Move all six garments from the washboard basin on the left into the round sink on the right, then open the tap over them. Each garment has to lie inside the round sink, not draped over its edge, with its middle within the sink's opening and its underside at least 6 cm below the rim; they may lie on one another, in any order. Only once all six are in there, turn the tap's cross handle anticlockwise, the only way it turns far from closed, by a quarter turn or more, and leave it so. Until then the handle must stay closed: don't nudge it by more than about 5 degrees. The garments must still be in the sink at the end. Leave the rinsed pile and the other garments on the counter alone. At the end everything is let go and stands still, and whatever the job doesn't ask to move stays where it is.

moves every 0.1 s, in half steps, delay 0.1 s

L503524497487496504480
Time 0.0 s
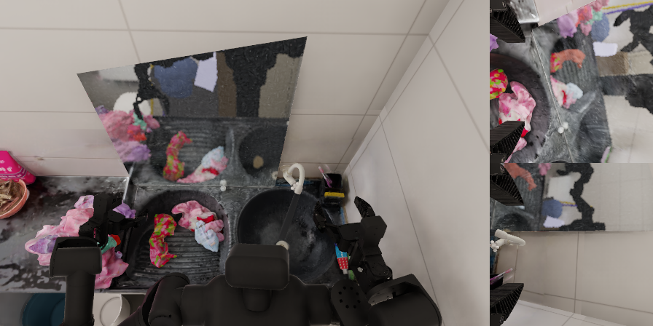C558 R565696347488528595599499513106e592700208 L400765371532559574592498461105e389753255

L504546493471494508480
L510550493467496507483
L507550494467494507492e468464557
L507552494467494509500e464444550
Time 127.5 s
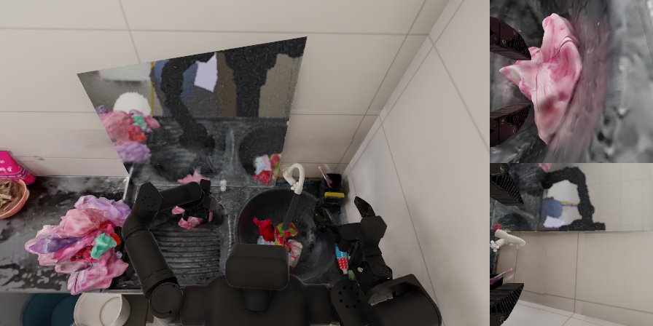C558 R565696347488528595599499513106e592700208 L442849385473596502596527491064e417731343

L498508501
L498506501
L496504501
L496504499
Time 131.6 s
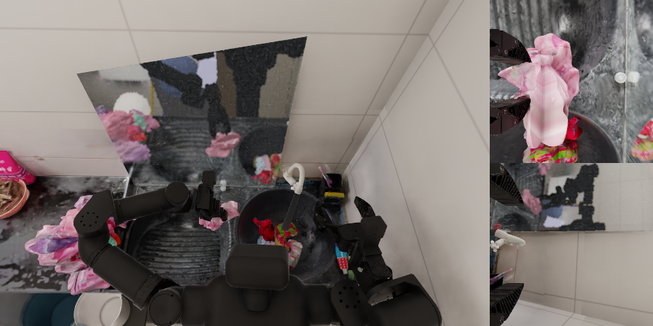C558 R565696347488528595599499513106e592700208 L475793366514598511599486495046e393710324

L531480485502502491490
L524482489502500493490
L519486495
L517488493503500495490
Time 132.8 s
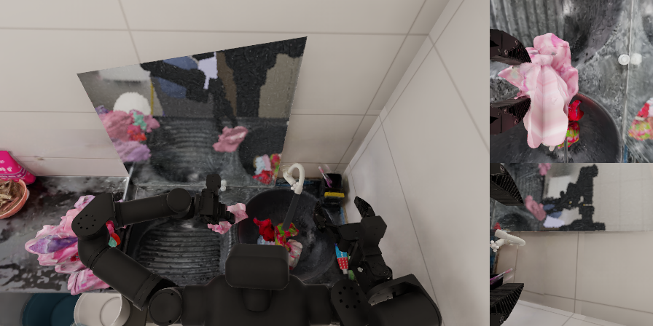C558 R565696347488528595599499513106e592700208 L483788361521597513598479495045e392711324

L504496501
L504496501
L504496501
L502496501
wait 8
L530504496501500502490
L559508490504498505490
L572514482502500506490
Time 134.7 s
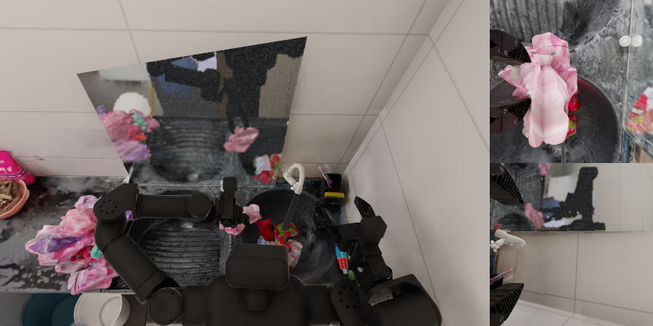C558 R565696347488528595599499513106e592700208 L501790359517597517599483497045e406712337

L542512488e547522533
L537524490501500504490e542528525
L547538489503496503490
L557546480502498506490
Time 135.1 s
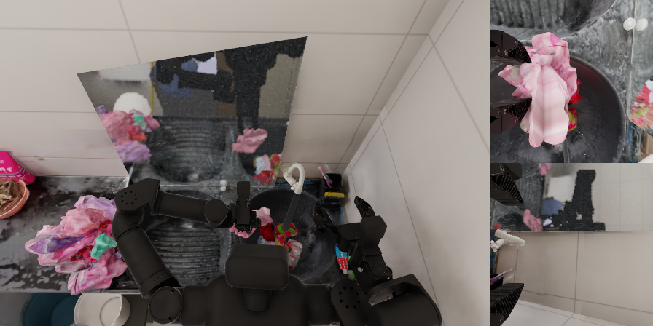C558 R565696347488528595599499513106e592700208 L511795357515597519599486498045e417715344

L532532487
L524540489
L527556492502500499490
L532568483
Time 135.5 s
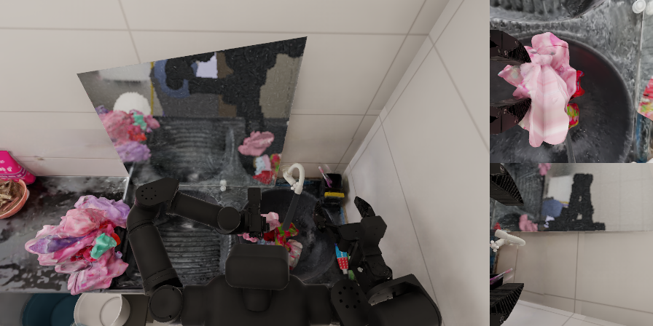C558 R565696347488528595599499513106e592700208 L518801356513597520599487498045e426719348

L519546486
L516548489498500499490
L519562493
L517574485
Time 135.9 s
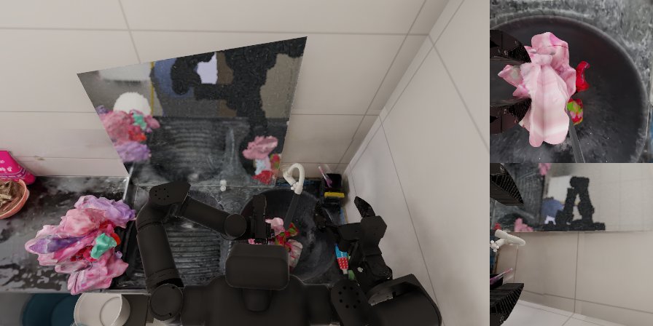C558 R565696347488528595599499513106e592700208 L524814354515597520599485497045e433726349

L509550487500500500490
L509550489
L516562489
L515570486500500500490
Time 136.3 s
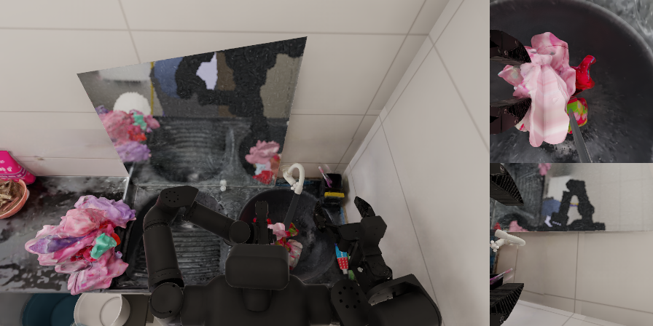C558 R565696347488528595599499513106e592700208 L527823353516597521599485497045e437732349

L508550492
L503542495e503540489
L504540499e501540487
L499540496
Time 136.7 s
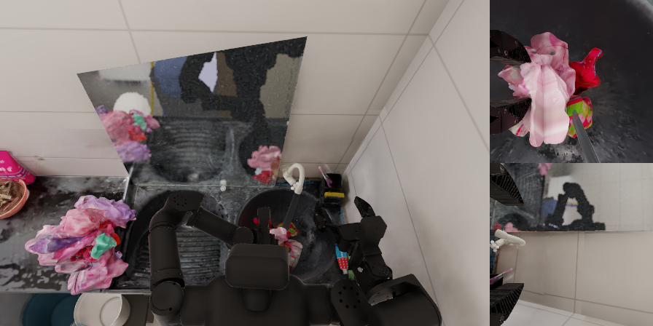C558 R565696347488528595599499513106e592700208 L529833352516596522599484497045e441739348

L499532498
L498528499
L497526497
L495522495e492528488
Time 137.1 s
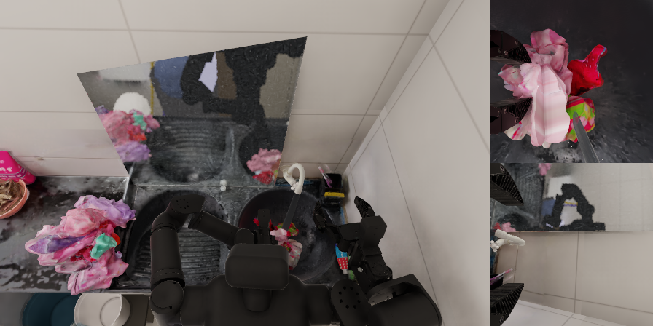C558 R565696347488528595599499513106e592700208 L530837352517596522599484497044e442743347

L493522496e490530486
L493522496
L490520501
L490520501
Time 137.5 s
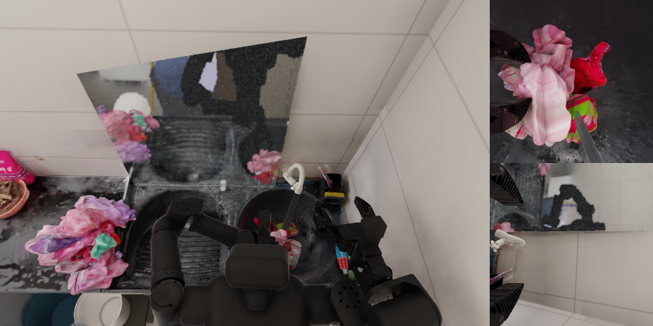C558 R565696347488528595599499513106e592700208 L531840351517596521599483496044e441747345

L490520501
L488516501e492518492
L486514502e490516493
L487512504
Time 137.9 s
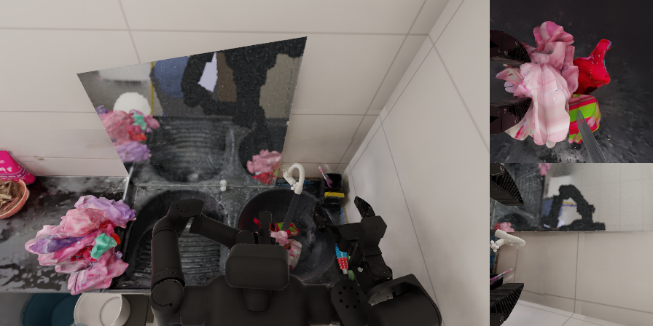C558 R565696347488528595599499513106e592700208 L531841351517596521598483495044e441748345

L485510504
L485510504
L485510504
L485510504
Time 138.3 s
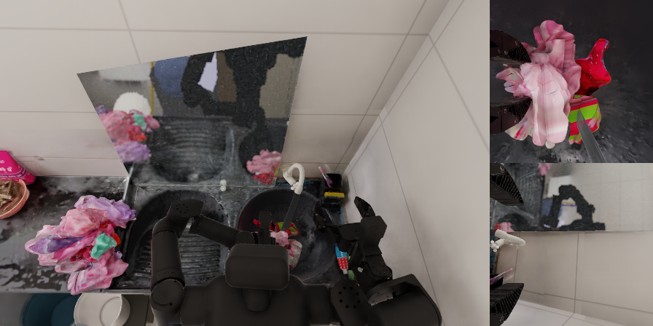C558 R565696347488528595599499513106e592700208 L531841351517596521598483496044e441749344

L485510504
L485510504
L485510504
L485510504
L485510504
L485510504
R500500500500500500468 L485510504499496502540
R500500500500500500468 L485510504499496502540
R500500500500500500472 L485510504499496502536
R500500500500500500486 L488508501499498502518
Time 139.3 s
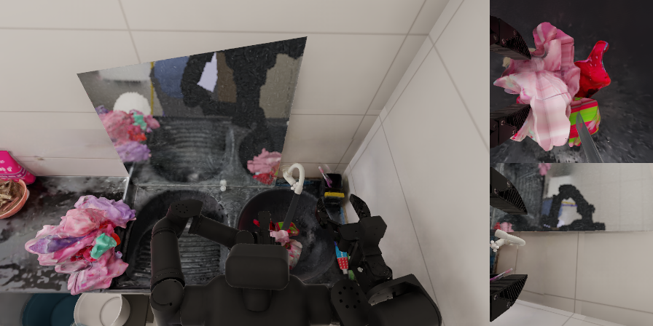C558 R565696347488528595599499513076e592700208 L530842352516596521599484497078e441749344

L496502499501500502505
hold
hold
hold
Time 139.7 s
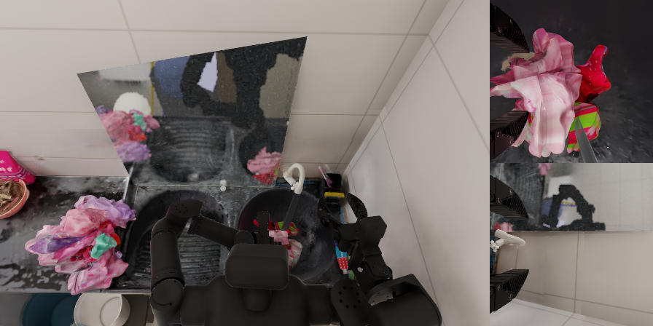C558 R565696347488528595599499513073e592698208 L529843352515597521599485498083e440749344

R495530504488500495500 L496472495
R488560510476500490500 L491446490
R486564510476500490500 L493442496
R486564510478500489500 L485442504
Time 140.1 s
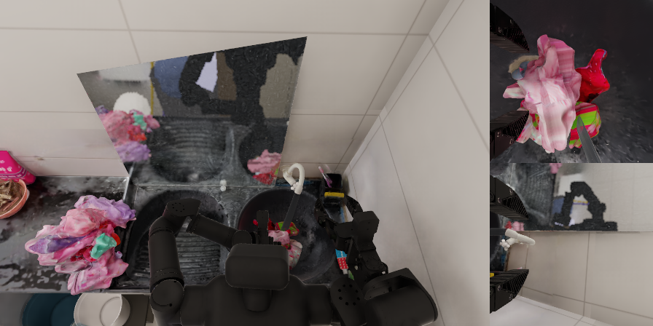C558 R564703348489538592599497513073e592693210 L528837350515597521599485497083e438746345

R487566512476500490500e512432536 L477436513
R485572513474500489500e512424544 L472430518
R487546506484498494500 L485454513
R490548507484500494500 L481458514
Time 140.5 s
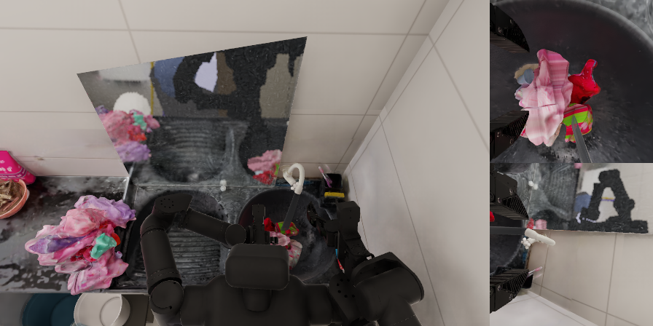C558 R562715350493552585599492513073e592679217 L523825352515597521599485498083e431740346

R489560513481500493500 L471448514
R487576514476500490500 L467434524
R492556508483500492500 L480452518
R493554510486500494500e509448560 L473458516501500498500
